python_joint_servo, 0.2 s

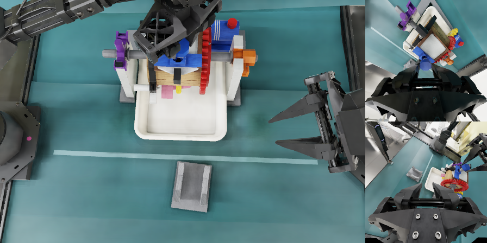R joints 5 -41 47 0 29 -25, -24 -155 265, -6 80 -59, 89 31 34, 32. L joints 15 24 -38 2 104 -118, 130 20 269, 4 0 -100, 68 -73 2, 33. Camera -176 0 785, 30 2 -95, 3 -100 -1
right.servo_j([0.091, -0.708, 0.822, -0.005, 0.500, -0.436])
right.gripper.move(0.032)
left.servo_j([0.264, 0.410, -0.660, 0.033, 1.814, -2.063])
left.gripper.move(0.033)

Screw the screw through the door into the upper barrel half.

right.servo_j([0.126, -0.737, 0.770, -0.051, 0.747, -0.150])
right.gripper.move(0.033)
left.servo_j([0.267, 0.396, -0.652, 0.052, 1.818, -2.072])
left.gripper.move(0.022)
